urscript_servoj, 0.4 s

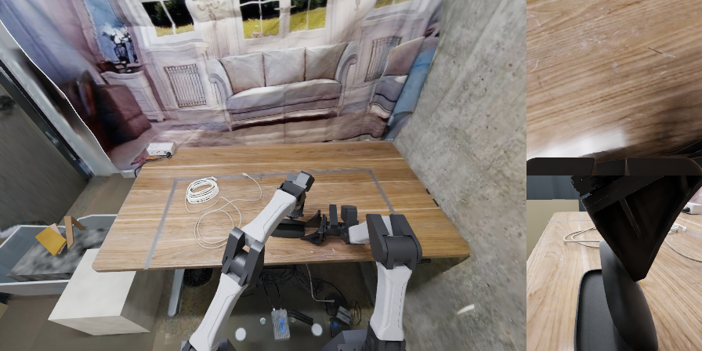R joints -4 126 58 27 -79 -40, 413 -119 8, 21 97 -12, 98 -21 0, 54. L joints -38 142 137 -59 -11 -17, 447 -67 75, 46 -11 -88, -29 -96 -3, 0. Camera -60 62 841, 70 -2 -71, -5 -100 -2
servoj([-0.0739, 2.1978, 1.0158, 0.4668, -1.3868, -0.7067]) # right
rq_move(68) # right
servoj([-0.6575, 2.4842, 2.3992, -1.0310, -0.1982, -0.3031]) # left
rq_move(255) # left

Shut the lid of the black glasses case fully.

servoj([-0.0738, 2.1971, 1.0111, 0.4522, -1.3688, -0.7034]) # right
rq_move(107) # right
servoj([-0.6779, 2.4752, 2.3175, -1.1220, -0.1906, -0.3050]) # left
